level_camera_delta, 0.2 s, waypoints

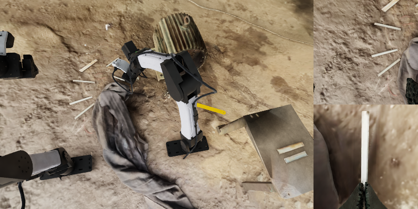R -88 744 488, -37 92 10, 37 4 93, 5. L -391 458 310, -9 89 45, 99 1 17, 94. Camera 778, 9 90 42, 100 -10 0

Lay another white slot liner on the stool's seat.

R498476508506501502495 L500500500
